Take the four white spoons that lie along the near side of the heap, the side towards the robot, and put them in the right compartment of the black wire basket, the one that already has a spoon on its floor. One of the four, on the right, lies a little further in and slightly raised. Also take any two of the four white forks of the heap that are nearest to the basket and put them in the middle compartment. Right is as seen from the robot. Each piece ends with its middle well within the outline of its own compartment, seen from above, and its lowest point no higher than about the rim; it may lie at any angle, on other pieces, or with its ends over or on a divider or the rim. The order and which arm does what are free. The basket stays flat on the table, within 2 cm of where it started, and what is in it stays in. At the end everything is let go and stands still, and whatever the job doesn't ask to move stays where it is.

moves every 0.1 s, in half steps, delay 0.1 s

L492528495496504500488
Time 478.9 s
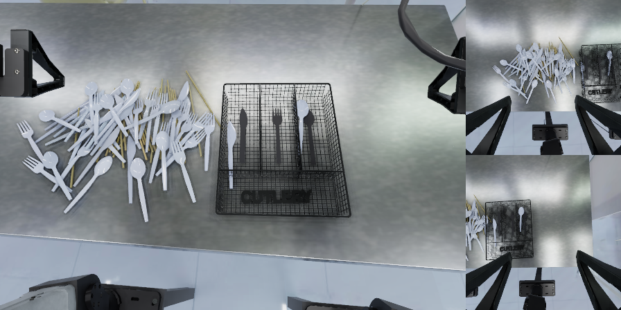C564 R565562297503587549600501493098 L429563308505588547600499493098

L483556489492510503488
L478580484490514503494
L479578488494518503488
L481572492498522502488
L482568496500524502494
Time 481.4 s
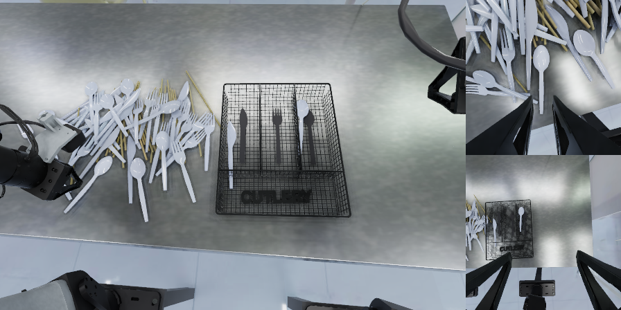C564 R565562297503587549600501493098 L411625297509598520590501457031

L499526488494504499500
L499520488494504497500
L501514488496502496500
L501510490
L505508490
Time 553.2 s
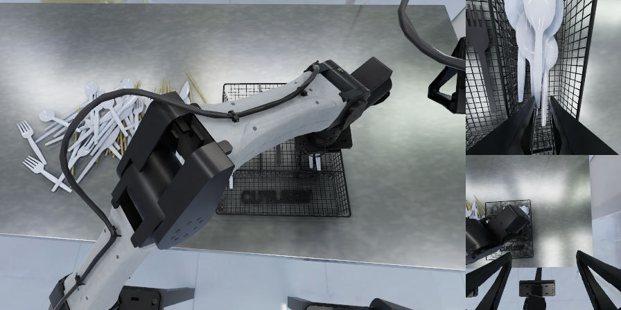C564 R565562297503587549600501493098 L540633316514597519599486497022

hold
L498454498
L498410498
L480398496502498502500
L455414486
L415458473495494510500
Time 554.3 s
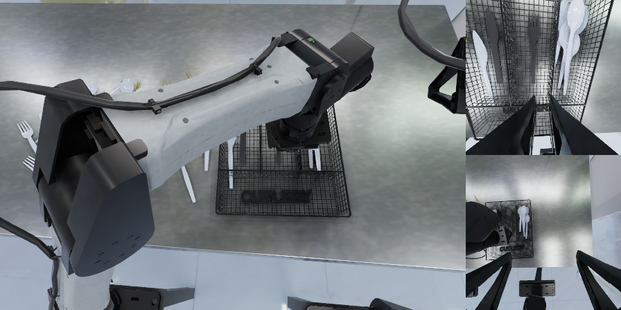C564 R565562297503587549600501493098 L522618310508598516600491503022

L411492496508484501500
L411492498508484503500
L411492496508484503500
L409494494506486503500
L407496492507486505500
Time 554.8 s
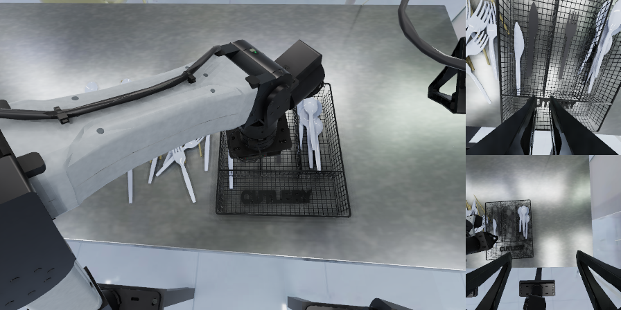C564 R565562297503587549600501493098 L505618307504598517599493512022

L407498492507486505500
L407498490507486505500
L405500488507486507500
L405500488505488508500
L405504488505488508500
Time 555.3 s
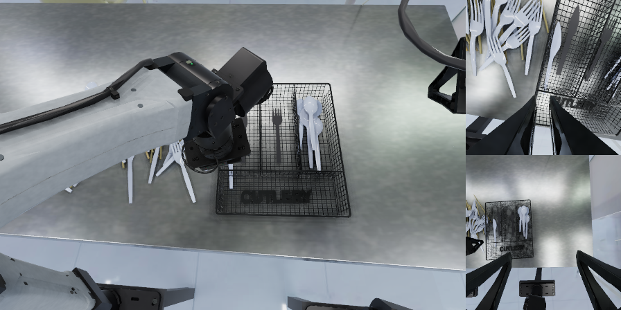C564 R565562297503587549600501493098 L487617303500598518597496522022

L404510486505490508500
L410512486505492510500
L433510492505496508500
L458522498505498508500
L472534500505500506500
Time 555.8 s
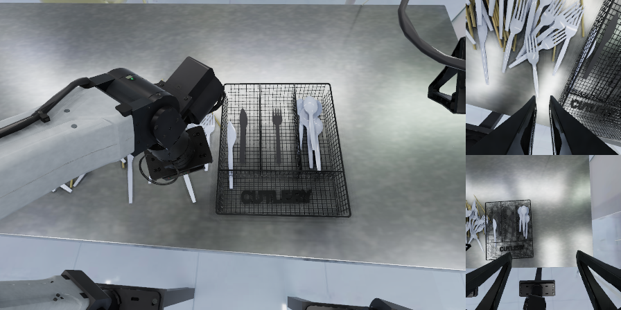C564 R565562297503587549600501493098 L471618300497598518596498530022

L476540500503502506500
L478536502
L482528506
L484528503
L484526503
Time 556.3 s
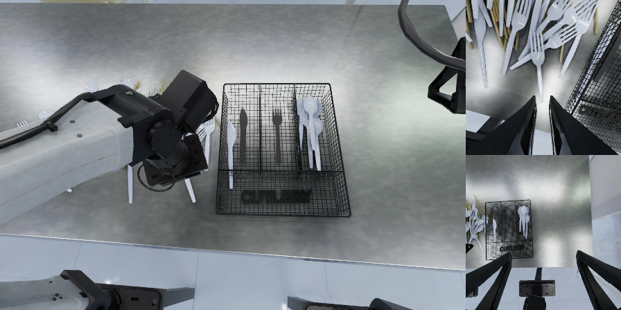C564 R565562297503587549600501493098 L469624300496598518596499529022

L484526501
L484526501
L484526499
L484520499
L486516501
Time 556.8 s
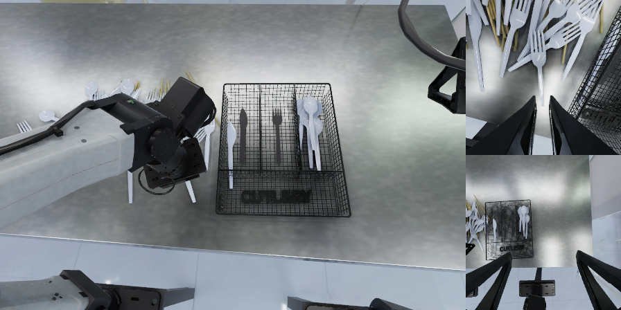C564 R565562297503587549600501493098 L468626300496598519596498529022

L488514499
L486514499
L486514497
L486514497
L488512497
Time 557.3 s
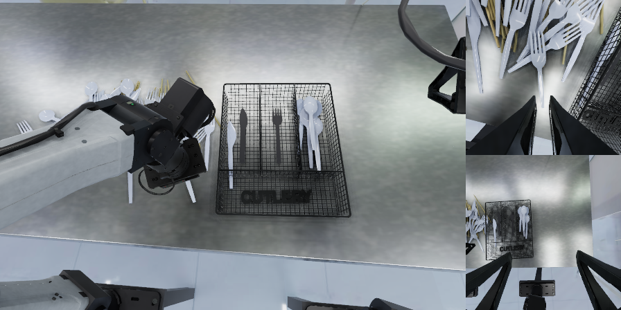C564 R565562297503587549600501493098 L468627300496598519596498529022

L492508499
L496504500
hold
hold
hold
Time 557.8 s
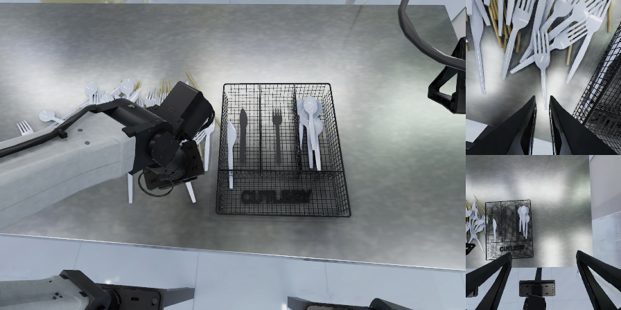C564 R565562297503587549600501493098 L467628300494598519596500529022

L500506502500496500500
L502512502500494500500
L502516504500492500500
L502518504500490498500
L505514506502490498500
L504514504502492498500
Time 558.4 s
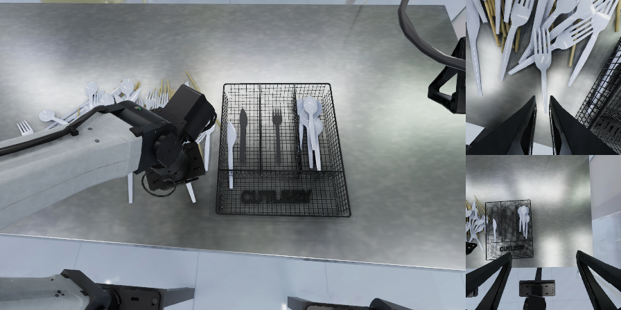C564 R565562297503587549600501493098 L467631300493598519595501531022

L504516504502494498500
L504518502
L504518502
L504516502
L504516504
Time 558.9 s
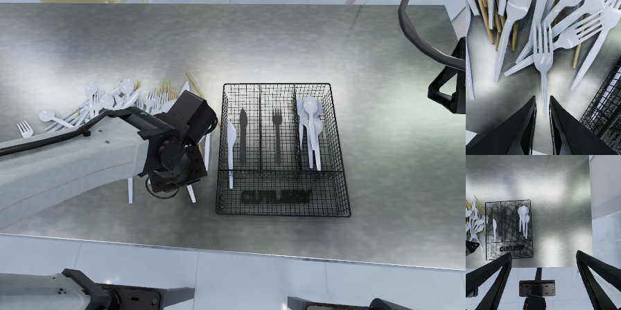C564 R565562297503587549600501493098 L467634301493598518595501532022

L504516502
L504518502
L504512502
L504510502
L504510504
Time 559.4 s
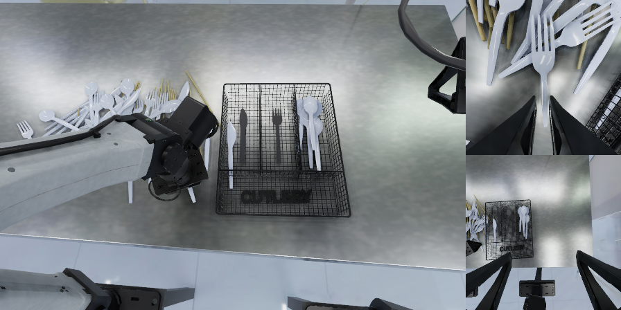C564 R565562297503587549600501493098 L467638301493598519595501532022

L502514502
L502516500
L500500500500500500500
hold
L500498500
L500496498
hold
L500498498
L500500500
L500500500500500500484
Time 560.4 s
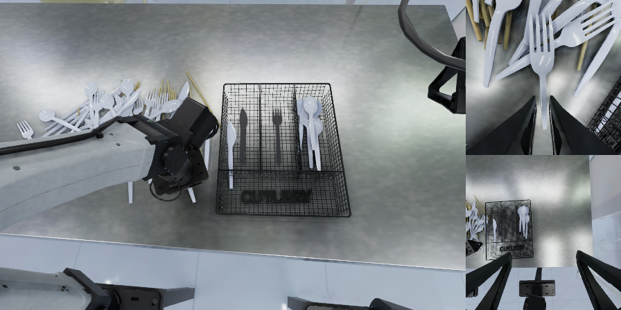C564 R565562297503587549600501493098 L467638301493598519595500532022

L500500500500500500484
L500500498500500500492
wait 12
L500474500
L500448500
L502402502
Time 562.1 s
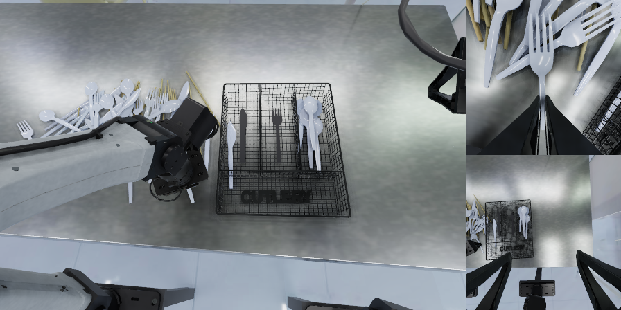C564 R565562297503587549600501493098 L466638300493598519595501532010

L507362509
L507386509
L500434498
L491480485492500505490
L495492488492500503490
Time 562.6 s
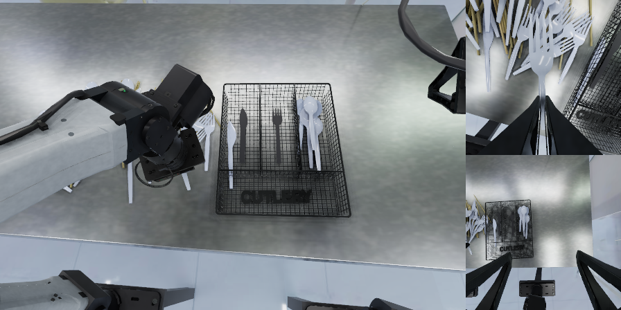C564 R565562297503587549600501493098 L467622302494598521595498532010

L500490498
L504490504
L507488507
L507490507
L505496506
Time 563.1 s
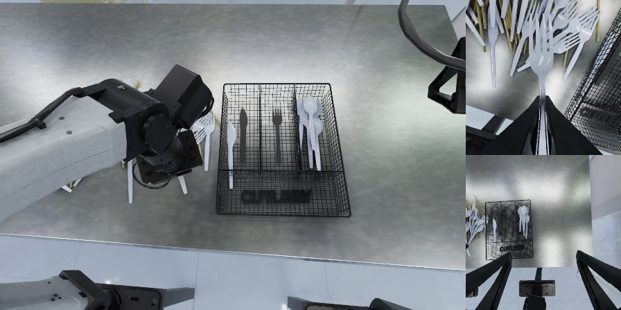C564 R565562297503587549600501493098 L467621301493598519595500532010

hold
hold
hold
hold
hold
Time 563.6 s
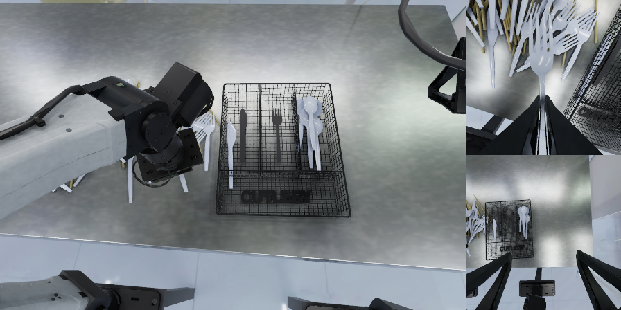C564 R565562297503587549600501493098 L467621301493598519595500532010

hold
L529498511502506500491
L558498521502512500491
L579498529502516500491
L589498528500518502491
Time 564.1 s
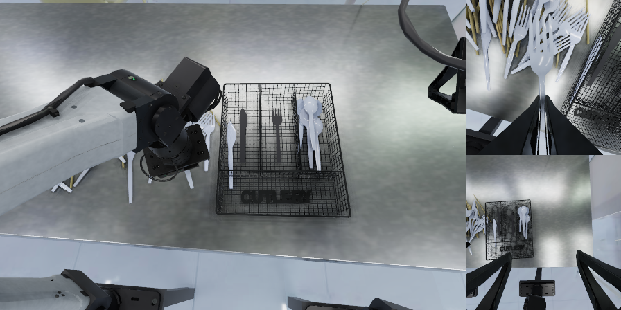C564 R565562297503587549600501493098 L472620304494598519596500529010

L585498527500516502491
L583498525500516502491
L578500521500516502491
L578500521498516502491
L580500521498518502491
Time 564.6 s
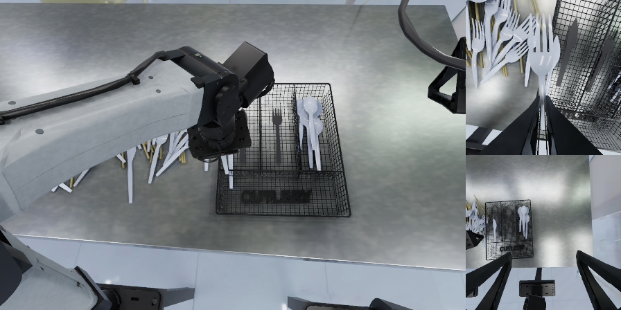C564 R565562297503587549600501493098 L490620311497598520598499518010

L580500521498518502491
L580502517496520504491
L580502515496520504491
L580508515496522504491
L577514513496522504491
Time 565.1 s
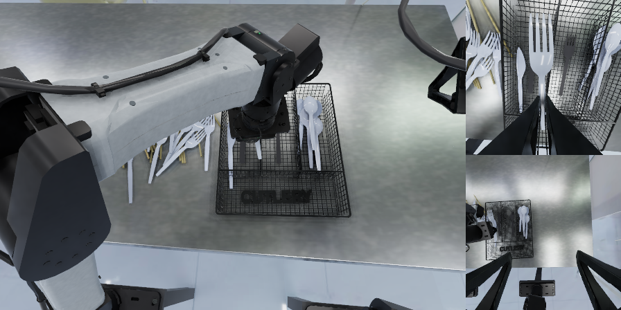C564 R565562297503587549600501493098 L508619318501598521600498507010

L565536508495518507491
L551550504495512507491
L530550495495508507491
L515548493496506504491
L509540493
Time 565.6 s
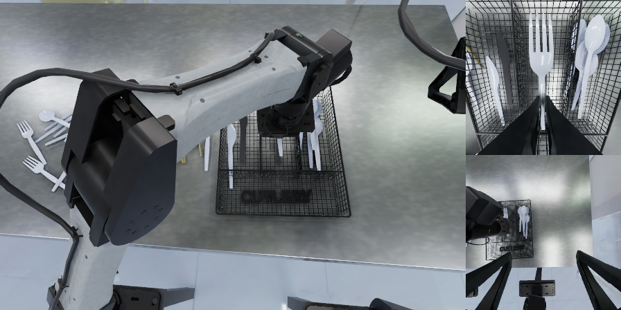C564 R565562297503587549600501493098 L519625321500598519600500499010

L508538495
L505544492
L505542492
L505540492
L505540492
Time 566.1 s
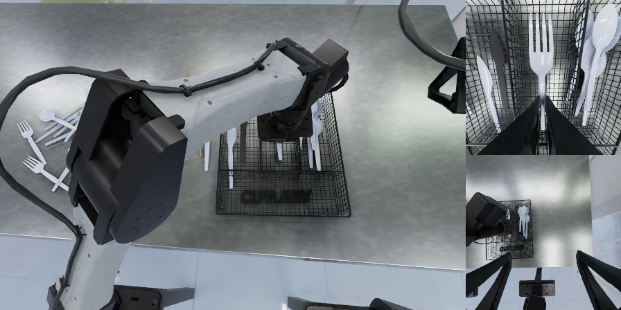C564 R565562297503587549600501493098 L519630322500598519600500498010

L505540492
L505536492
L503532490
L501530488
L501526488498502502514
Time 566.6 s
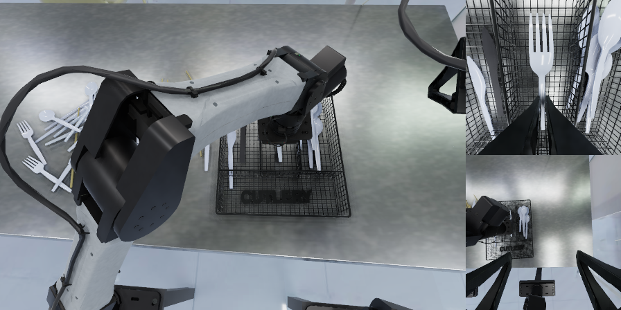C564 R565562297503587549600501493098 L520633322501598520600500498010

L501524490498502502510
L503522490498502502508
L503522490
L501522488
L501520488
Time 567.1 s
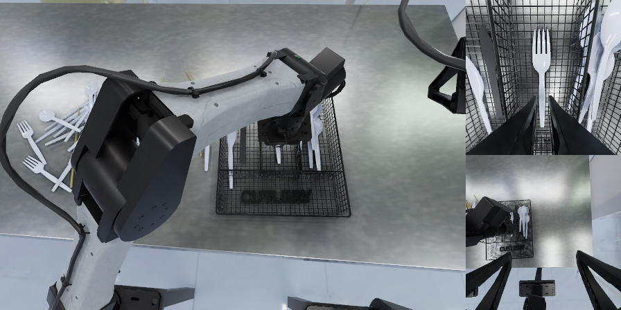C564 R565562297503587549600501493098 L520634322501598520600500498020

L501518488
L501512492
L502506498
hold
hold
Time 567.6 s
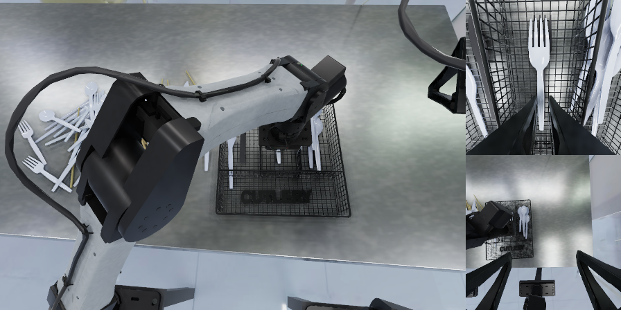C564 R565562297503587549600501493098 L520636320500598519600501497020

hold
L498454500
L498410500
L492384501
L482376500
L445406487
L420422481
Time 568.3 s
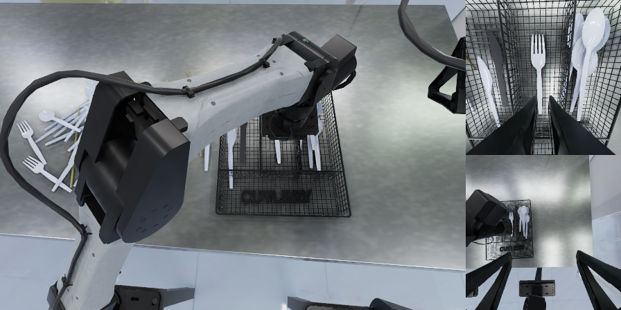C564 R565562297503587549600501493098 L520626321500598519600501497020

L402438485
L401452491
L409464496505502493500
L417470497507504493500
L422468499509504491500
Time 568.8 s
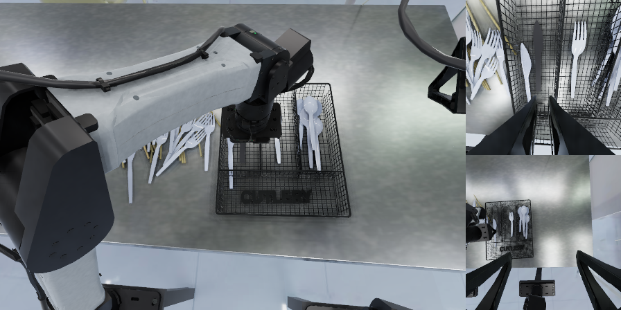C564 R565562297503587549600501493098 L500621316496599515600504498020

L424468501511504491500
L422470503511504491500
L426474503509506491500
L450476506509506491500
L468492507509506493500
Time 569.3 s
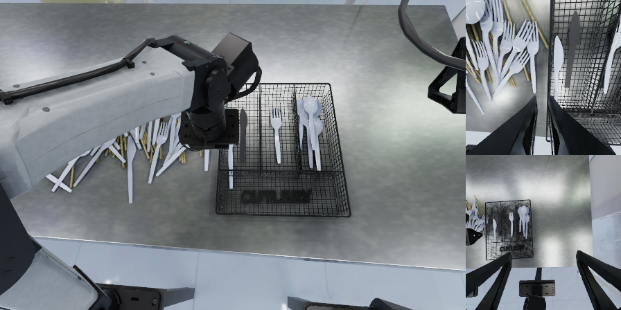C564 R565562297503587549600501493098 L483621313497599515600503498020

L480502506509506493500
L482510504507504493500
L483504510509502493500
L491488515511500491500
L499486516511500491500
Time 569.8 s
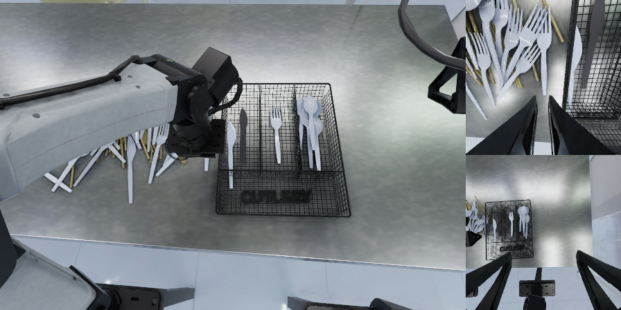C564 R565562297503587549600501493098 L477627312497599514600504496020

L503486516511500493500
L503490512509500493500
L501494510508500495500
L501496510508500495500
L501498510508500495500
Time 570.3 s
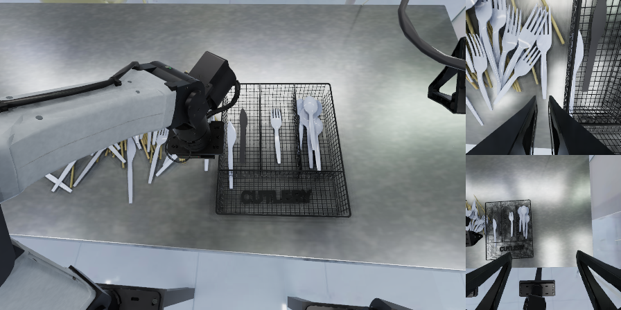C564 R565562297503587549600501493098 L478629313499599516600502496020

L501496508506500495500
L501492508506500495500
L501488508506500495500
L499488508
L499488506
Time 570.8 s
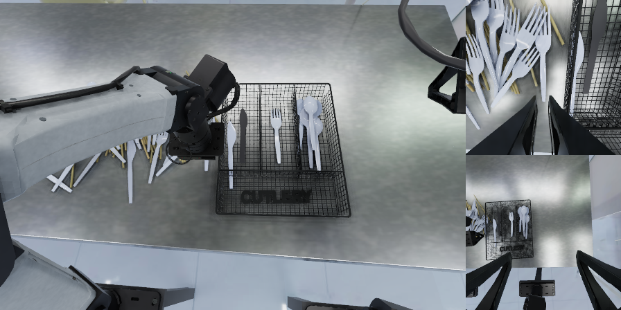C564 R565562297503587549600501493098 L478630313499599517600501496020

L499488506
L499488506
L498488504
L500488504
L502490502
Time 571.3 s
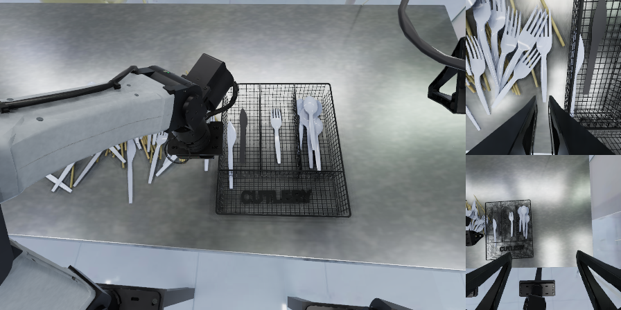C564 R565562297503587549600501493098 L477630313500598518600500496020

L502496502
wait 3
L500504496
L501510492
L501514488
L503514486
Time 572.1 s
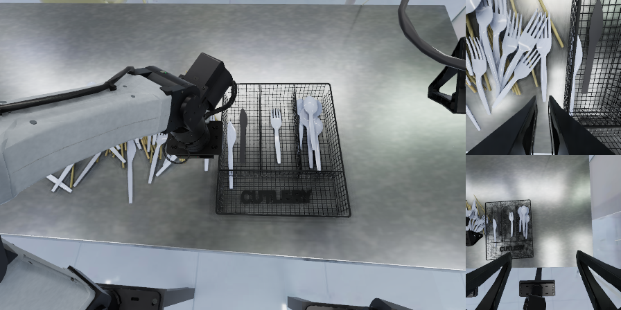C564 R565562297503587549600501493098 L477630313501598519600500496020

L505512488
L507506491
L508508495
L506510499
L504514500
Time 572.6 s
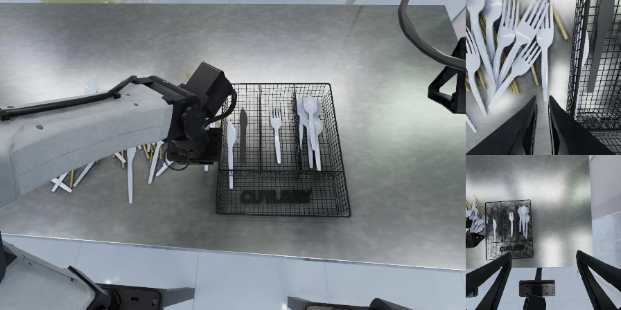C564 R565562297503587549600501493098 L477632311501598518600500496020

L504518500
L504522498
L504524498
L504526498
L504530498
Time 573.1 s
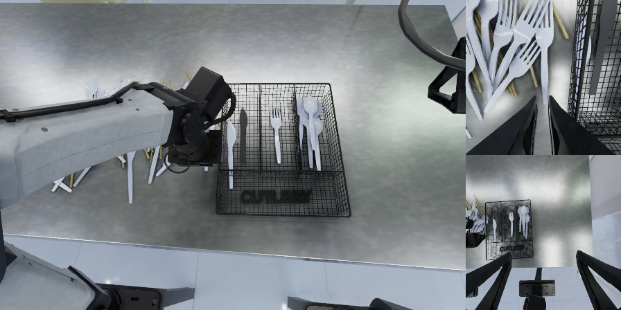C564 R565562297503587549600501493098 L477634312502598520600499496020

L504528496
L501530494
L501530494
L501532494
L501534494
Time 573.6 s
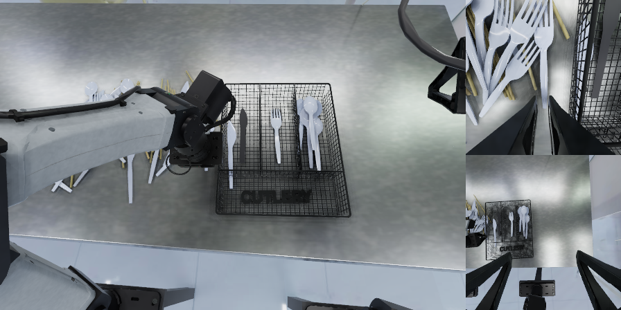C564 R565562297503587549600501493098 L477636312502598521600499496020

L501534494
L501534494
L501534494
L501534494
L500500500500500500500
